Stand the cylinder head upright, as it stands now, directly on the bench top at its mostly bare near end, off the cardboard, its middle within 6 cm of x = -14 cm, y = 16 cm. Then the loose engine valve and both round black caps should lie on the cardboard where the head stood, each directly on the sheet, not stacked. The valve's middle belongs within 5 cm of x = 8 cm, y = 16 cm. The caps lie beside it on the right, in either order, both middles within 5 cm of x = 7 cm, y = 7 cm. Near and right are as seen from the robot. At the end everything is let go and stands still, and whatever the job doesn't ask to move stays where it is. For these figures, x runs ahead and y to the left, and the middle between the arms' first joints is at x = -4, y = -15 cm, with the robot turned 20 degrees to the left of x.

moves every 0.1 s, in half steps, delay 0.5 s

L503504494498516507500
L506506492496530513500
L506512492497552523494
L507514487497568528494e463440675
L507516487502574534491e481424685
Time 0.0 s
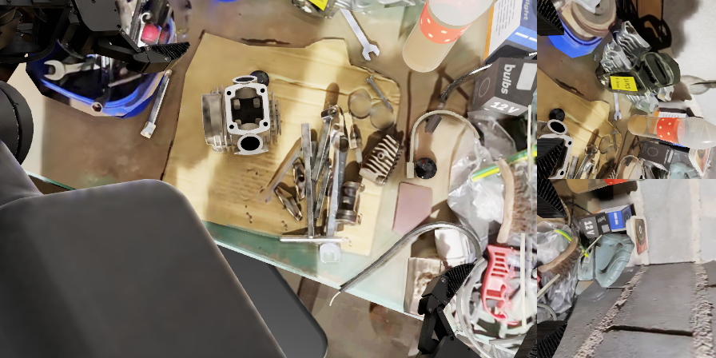C580 R580672249564527572575502434106e478646143 L473673342573559533539503408105e374631257

L509516486505576534493
L513518482509576533492
L515522480512574530495
L523530469516576529495
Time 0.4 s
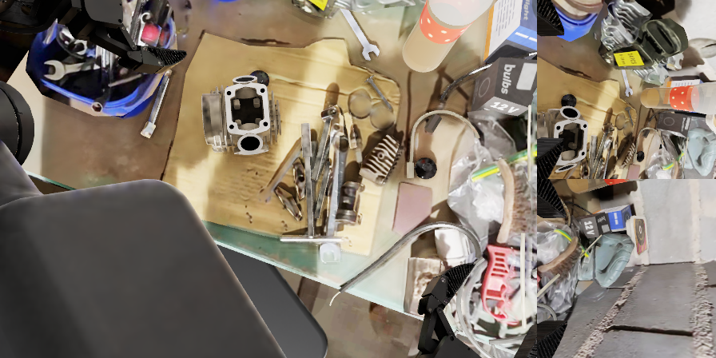C580 R580672249564527572575502434106e478646143 L475674338572568510511503401103e370626275

L529536461518578527500
L538544447519578526500
L545552443521578522500
L549556436522574517500
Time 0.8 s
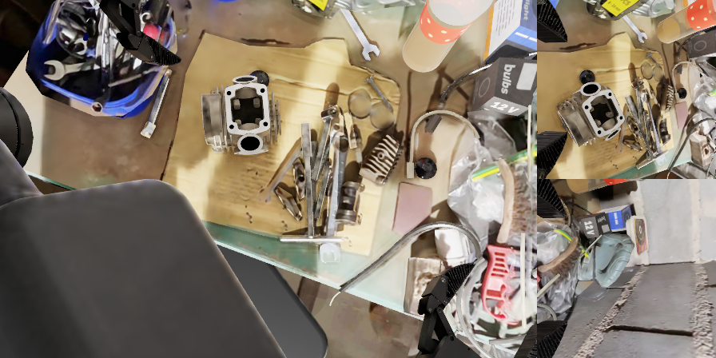C580 R580672249564527572575502434106e478646143 L477678334547585477452504413093e374611312

L551558437524570513500
L538546450517552509500
L525534465511536506500
L510518485506516503500
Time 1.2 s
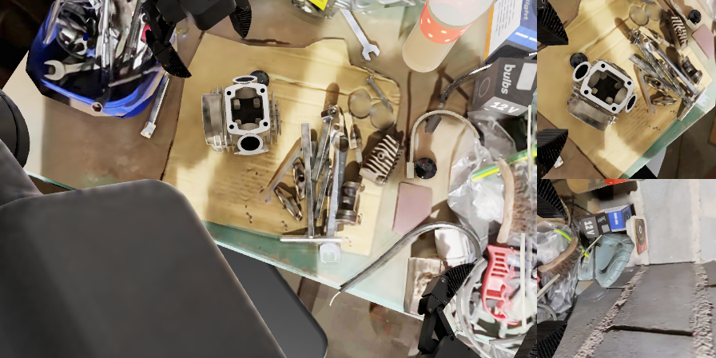C580 R580672249564527572575502434106e478646143 L484684327521594473416503445090e390601335

L500508492
L497504500
hold
hold
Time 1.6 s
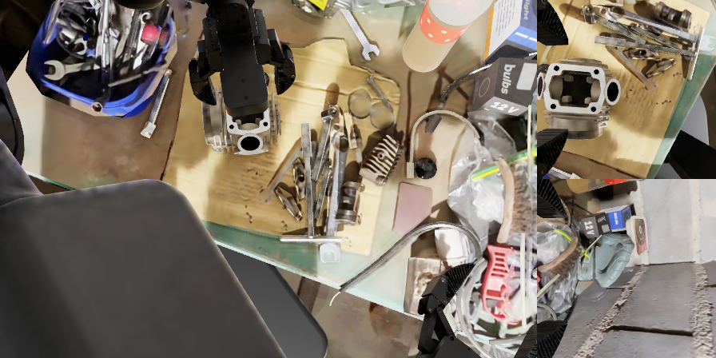C580 R580672249564527572575502434106e478646143 L494694317504598482401501486090e418593350

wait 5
R495512518496484504492 L496518501
R489524535493468507492 L491538503
R489538558484446507478e639520469 L489552497
R484552576477430508481e689520480 L492554494
R488552583473422504472 L494542494
R488550586474420502480 L496530496
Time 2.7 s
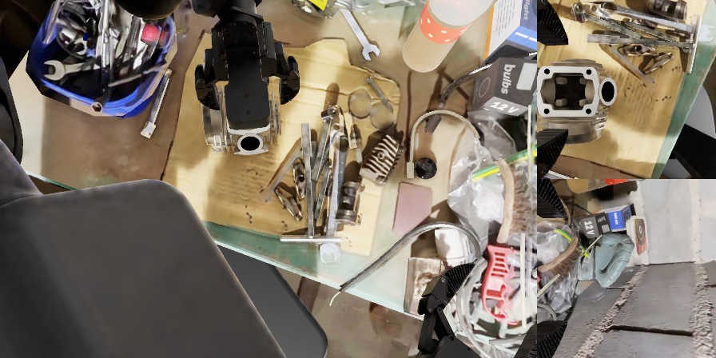C580 R579673250562528574576502435105e481646142 L495696316502599483400501490090e423592351

R491546575472422497479 L499512496499502501460
R494544566470422492487 L499502496499502501460
R499536557472422488490 L500498497499502499460
R502530548472424485495 L501498496499502499460
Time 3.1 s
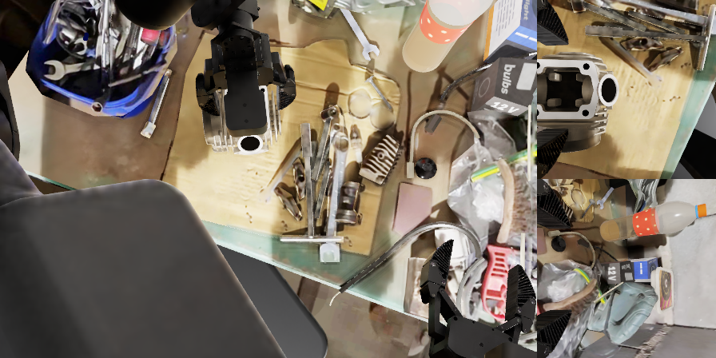C580 R574683262525541588596503471085e507649139 L494705316502599484401501490090e426595351

R506530544472424480500 L501474496500500500460
R505532548474424475500 L500450497500500500460
R506538552474430470500 L503440494
R509542555477432467500 L504444496
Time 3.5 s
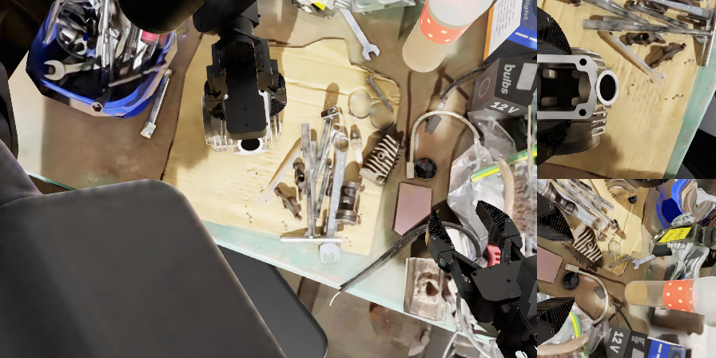C580 R569693276476558577596503528062e544647153 L493708316502599483400500490068e427596351

R509548555481436463500 L506464497
R513552554482440461500 L510480499
R508538540488456470500 L511490500
R506524530493470479500 L510490499
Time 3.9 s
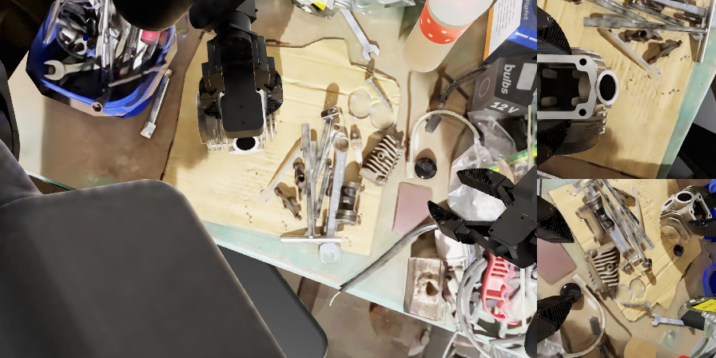C580 R569702285452579538563501578059e563641183 L492702315500599483401499490068e424594351

R508514511496486490500 L510490499
R501504504 L510490499
L510490499
L508490500
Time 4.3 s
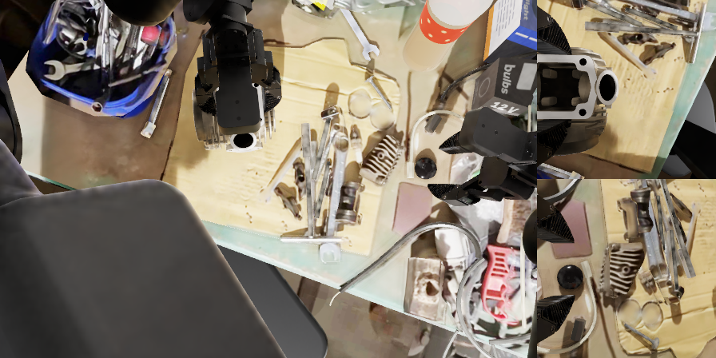C580 R570711295463592510526500597059e565636207 L491699315501599483401499490068e421593351

L507494502
L506496500
L506496500
L506496500
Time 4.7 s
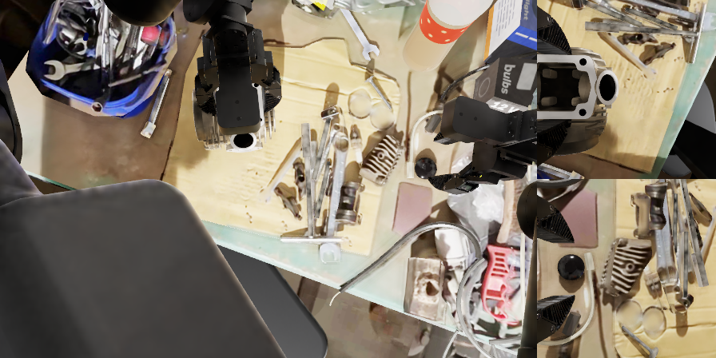C580 R570712297466594507520500598059e564634214 L491698315501599483401499490068e421593351

L506496500
R497518500501500501500 L482494490
R493536501501500504500 L458496479
R489550500 L416498456
R487552501 L391500444
R492542500 L378500434
R493532498 L378500431
R497516497500500500460 L377500427493500501490
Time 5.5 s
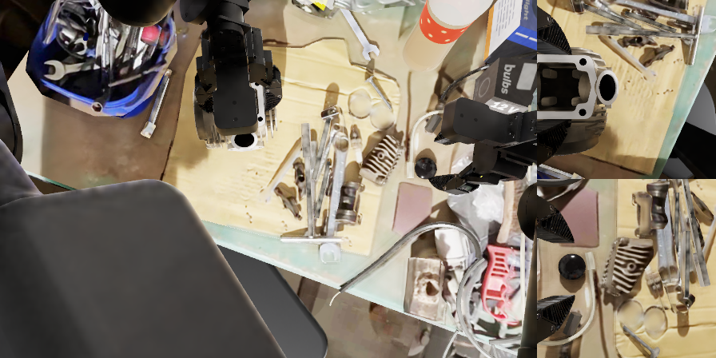C580 R571714297466594507520500598059e564634214 L490697314502599484400501490068e417594349

R497508497501500501460 L376500428493498501490
R499502499501498501460 L375502440
R500502500500500500465 L375504451
R500478500500500500465 L386514479
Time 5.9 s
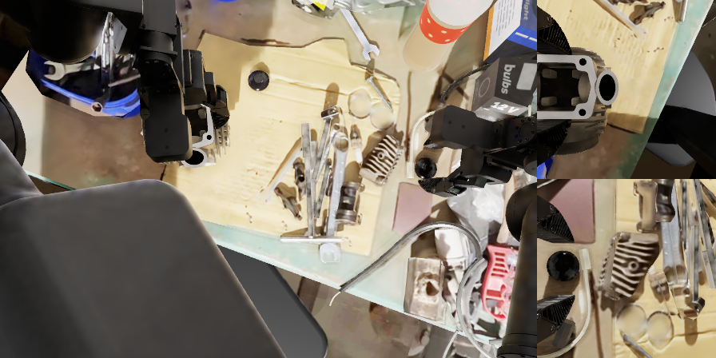C580 R569722297465593507520500598059e561635218 L469697306502599486400501491068e393600336

R500452500500500500465 L399524505
R494446503e525486471 L435536521e494480470
R487452504e523486475 L459542515e499508496
R492474500 L487536501
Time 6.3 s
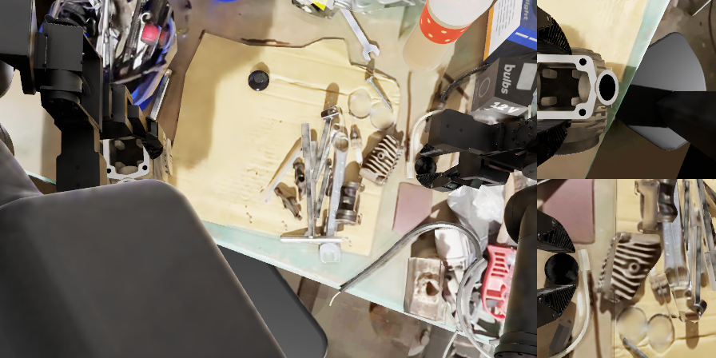C580 R569724297464593508520499598037e561636218 L446698295503599484400502491068e367599305

R496492501 L495528491
L500516489497502500519
L500506492499500501519
L502502493500500500516
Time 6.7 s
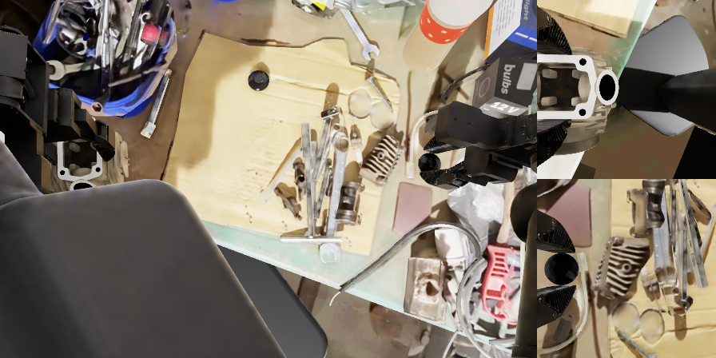C580 R568716297464593508520500598037e563635215 L429704297502599484401500490068e363588291

L499502493497500500508
L497502494
L496502496
L497500494
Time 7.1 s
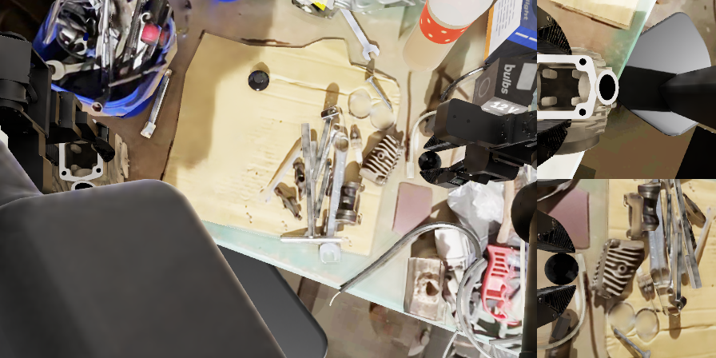C580 R567713297465593508520500598037e565634213 L428708297502599483400500491073e363591293

L497500494
L497500494
L497502494
L497502494
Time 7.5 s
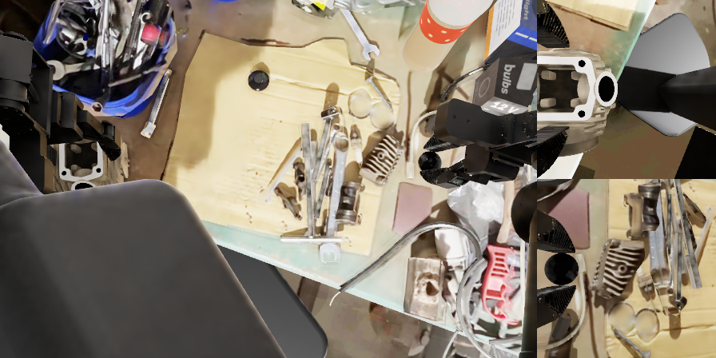C580 R567714297464593508520500598037e565634213 L428708297502599483400500491086e363591294

L496500493
L496500493
L497502494
L496502493
L496502493
L496502493
L496502493
L496502493
L497500494
L499500496
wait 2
L500476497
L501452499
L532448519503500500490
L560458537503498500490
R480492485 L599476557504496499480
R460484472 L620492570506494497484
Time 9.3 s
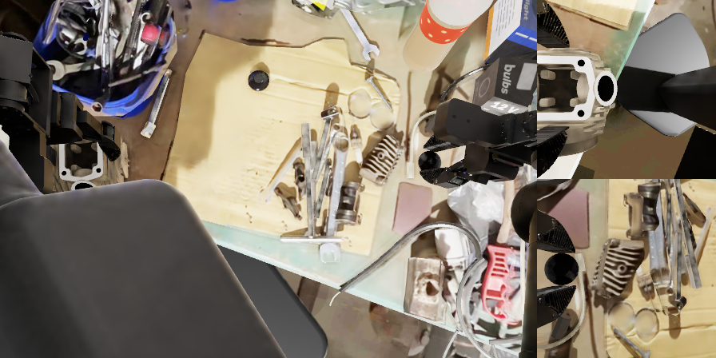C580 R567714297464593508520499598037e565634213 L428708296502598482400500491086e363591294

R429472449 L630508572507490496485
R409464435 L624518572508486500491
R392468440 L620526570510482502494
R385478450 L619530572510482502500
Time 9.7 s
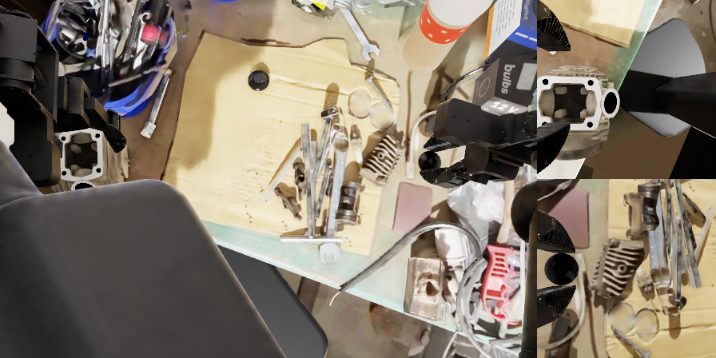C580 R567713297465593508520499598037e565634211 L435700300501598482401499489077e365592297

R373492469 L613534572511480503500
R367506483 L613534577515480505500
R363514499 L609532576514480506500
R361518506 L608530569513478504500
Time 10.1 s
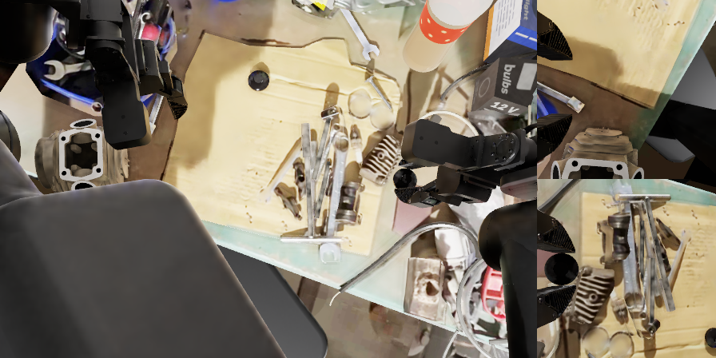C580 R551707286465593508521500598037e566638197 L464702315504599487403501477059e386601328

R363522510 L581524553511480503500
R363524510 L556516535508484503500
R364526511 L525508517504490501500
R367526512 L510500507
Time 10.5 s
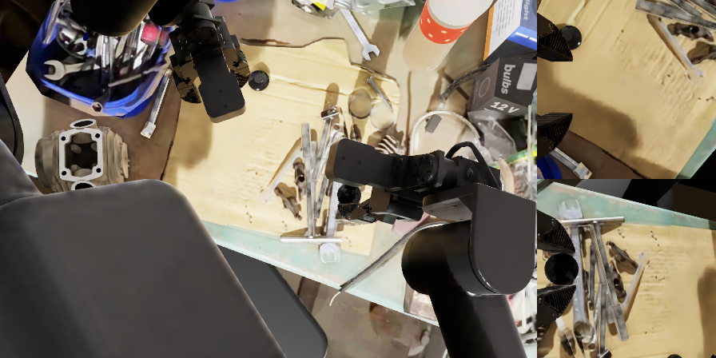C580 R529707282465593508521499598037e562643193 L483708327503600493406500465058e416596349

R389524509 Le508492500
R412522507 Le508492500
R448532506e468510525
R467542504e477508511
